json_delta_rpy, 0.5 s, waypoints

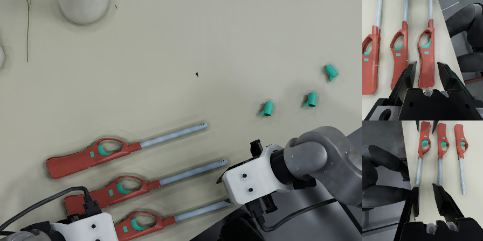R 179 -109 45, 18 67 -72, 98 -18 8, 23. L 220 77 22, -15 -56 -81, -96 26 -1, 43. Camera 157 -11 827, 19 -12 -97, -54 -84 0

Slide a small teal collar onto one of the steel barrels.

{"right": {"position": {"x": 49.3, "y": -47.6, "z": 7.1}, "rotation": {"roll": -26.6, "pitch": -1.2, "yaw": 25.3}}, "left": {"position": {"x": 0.0, "y": 0.8, "z": 0.9}, "rotation": {"roll": -1.9, "pitch": 0.5, "yaw": 0.1}, "grip": 0.54}}
